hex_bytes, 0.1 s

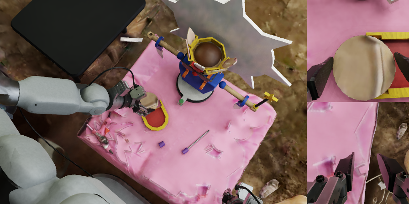R 284 1184 -17, 14 94 31, 91 0 -41, 35. L -17 1247 336, 58 80 18, 43 -10 -90, 82. Camera 1275, 0 97 26, 100 0 0

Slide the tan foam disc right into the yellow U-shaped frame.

800800800800800800A517ED7EF81B7F97DA80F97C
